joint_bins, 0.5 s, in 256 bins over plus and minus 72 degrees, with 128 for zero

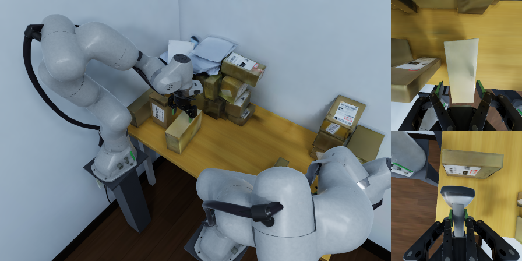R joints 25 -42 -77 -152 -30 119 -119, 251 -521 150, -3 36 -93, 99 12 2, 32. L joints -9 -27 -23 -167 -14 140 -24, 287 151 150, 1 4 -100, 9 -100 -4, 88. Camera -408 -445 1113, 52 39 -76, 60 -80 0

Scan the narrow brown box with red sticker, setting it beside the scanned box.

128 128 128 128 128 128 128 1 128 131 128 128 128 130 128 255
